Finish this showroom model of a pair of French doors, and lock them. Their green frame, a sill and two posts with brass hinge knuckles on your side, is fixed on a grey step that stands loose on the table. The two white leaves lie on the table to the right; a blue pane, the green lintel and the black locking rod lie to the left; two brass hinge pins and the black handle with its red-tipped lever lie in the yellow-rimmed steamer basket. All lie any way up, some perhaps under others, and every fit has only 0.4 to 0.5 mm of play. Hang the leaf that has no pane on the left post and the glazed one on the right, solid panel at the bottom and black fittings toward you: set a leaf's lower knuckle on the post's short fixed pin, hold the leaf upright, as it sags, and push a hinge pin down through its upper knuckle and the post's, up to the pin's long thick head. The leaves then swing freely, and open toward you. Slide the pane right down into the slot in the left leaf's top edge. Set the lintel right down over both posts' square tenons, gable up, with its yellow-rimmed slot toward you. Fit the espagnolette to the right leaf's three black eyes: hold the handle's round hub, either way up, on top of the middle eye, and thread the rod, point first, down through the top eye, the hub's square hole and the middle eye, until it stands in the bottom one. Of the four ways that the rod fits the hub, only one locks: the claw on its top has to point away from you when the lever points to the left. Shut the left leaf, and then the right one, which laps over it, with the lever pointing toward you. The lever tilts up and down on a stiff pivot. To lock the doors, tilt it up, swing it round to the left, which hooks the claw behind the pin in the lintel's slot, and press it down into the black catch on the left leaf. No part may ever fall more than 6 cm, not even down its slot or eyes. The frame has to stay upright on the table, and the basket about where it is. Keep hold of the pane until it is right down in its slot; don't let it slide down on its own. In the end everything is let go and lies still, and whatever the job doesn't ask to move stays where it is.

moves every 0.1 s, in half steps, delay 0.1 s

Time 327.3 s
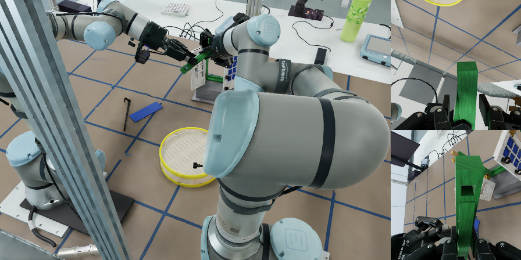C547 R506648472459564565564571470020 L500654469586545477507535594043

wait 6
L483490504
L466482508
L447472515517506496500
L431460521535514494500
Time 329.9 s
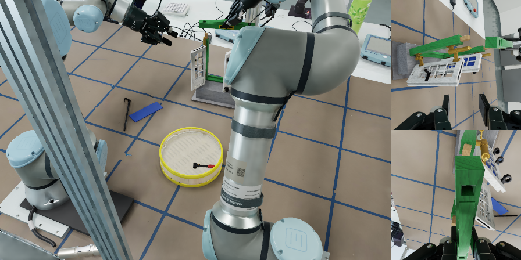C547 R525649518448583520482512402020 L481657506585552499550419470043

R508550515482514508490 L561556561638566507500
R506534508492506503490 L565554557635566510500
R503520505 L560550550622560509500
R503514503 L555544543610554511500
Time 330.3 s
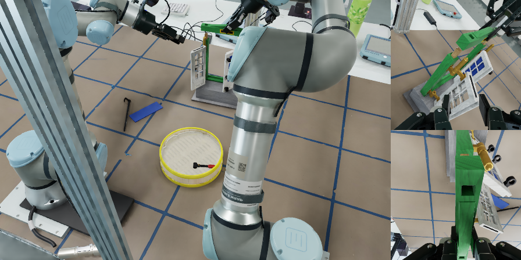C547 R526655521445582515474501403020 L488663514585553506536453420043

R502508501 L545536534590542510500
R502506501 L537528527571534510500
R502504501 L527518518549522505500
L518512510529514504500
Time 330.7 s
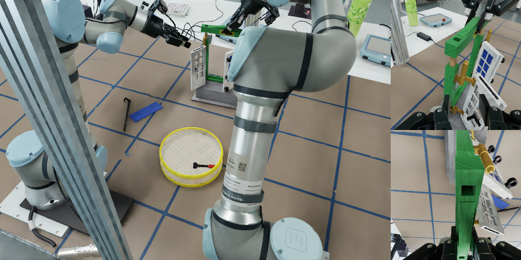C547 R526656521445582515474500403020 L493668518584553511519490402043

L510504506517508502500
L506502502507504501500
hold
hold
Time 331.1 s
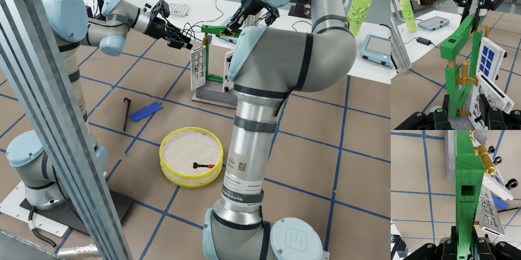C547 R526657521445582515474500403020 L495670519584553512515499401043

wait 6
R498504499499502502490
R498510499497504500490
R498510499
R498510499
